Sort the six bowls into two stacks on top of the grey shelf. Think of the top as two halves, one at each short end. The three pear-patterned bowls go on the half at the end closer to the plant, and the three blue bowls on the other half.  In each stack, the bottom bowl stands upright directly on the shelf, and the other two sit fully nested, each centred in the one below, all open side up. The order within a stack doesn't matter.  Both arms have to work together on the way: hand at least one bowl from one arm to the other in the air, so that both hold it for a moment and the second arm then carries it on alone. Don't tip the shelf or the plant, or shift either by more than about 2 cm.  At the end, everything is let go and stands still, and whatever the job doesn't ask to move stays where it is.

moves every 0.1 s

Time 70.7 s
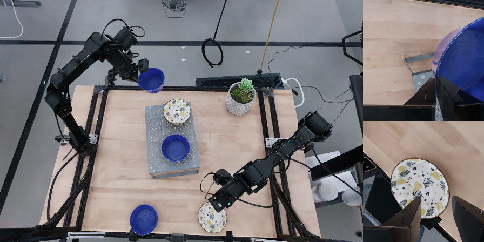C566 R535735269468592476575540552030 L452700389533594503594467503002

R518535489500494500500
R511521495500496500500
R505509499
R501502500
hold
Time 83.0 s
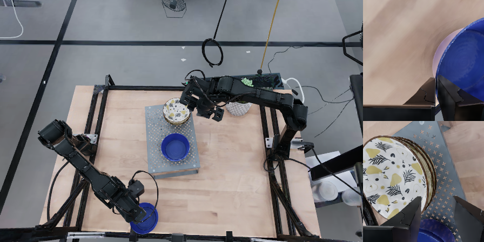C566 R511705353459590514585543470030 L447744264518597484569476432002

R536469489502500507540 L508444517498490498499
R538469488502499507540 L509446522499490498499
R540470488502499506539 L511449527499490497499
R540470488502500506520 L512451531499490497499
R542469487502500507508 L514455535498491498499
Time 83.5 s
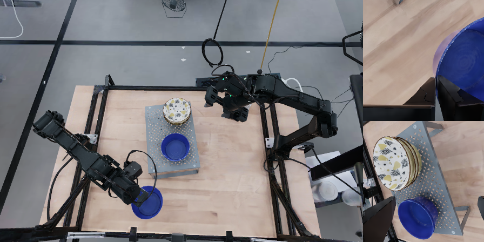C566 R530689346449584517580554473080 L453718276525596486579471446002

R543470487502500506500 L515457538498491498499
R543469487502499507500 L516460541499490497499
R543469487502499507500 L516463542499490498499
R538473488502500507500 L515469538499491498499
R532478490502500506500 L513475532499491498499
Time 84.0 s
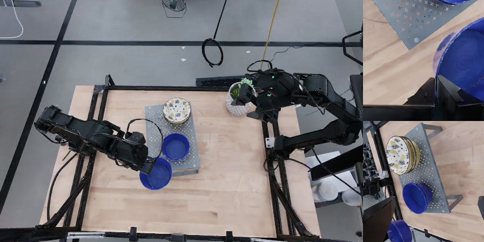C566 R550675339439577519573564476081 L462700296531595489586467460002

R517488495502500503500 L507488516499495499499
R506495498 L502496505
hold
hold
hold
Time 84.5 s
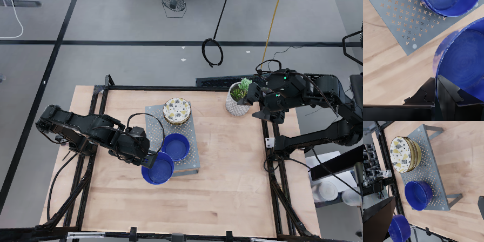C566 R553672338437575520572566476081 L463698298531594489587467463002

hold
L510503513501495501499
L529509543502484503499
L541515570503475505499
L533514564503478505499
L514507532501489502499
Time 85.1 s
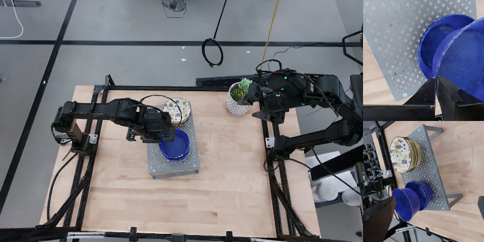C566 R553672338437575520571566476081 L477703320527596501595473487002

L503501506
hold
hold
hold
hold
L500506501
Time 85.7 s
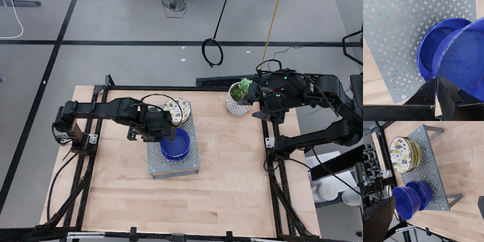C566 R553672338437575520571566476081 L477704321527596500595473488002

L499512501500500501499
L499516501
L500511501
L499511501500499501499
L500513500
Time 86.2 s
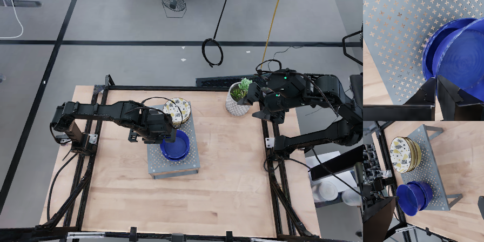C566 R553672338437575520572566476081 L476710321526597501596475488002

L499515500500500502499
L499510500
L500509500
L500512500
L500511500
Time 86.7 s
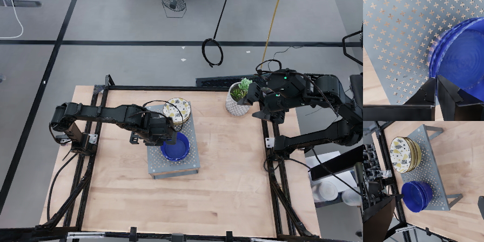C566 R553672338437575520572566476081 L476716321524597501596476488002

L500506500
L500502500501500500514
L500501500501500500511
L500501501500500500507
hold
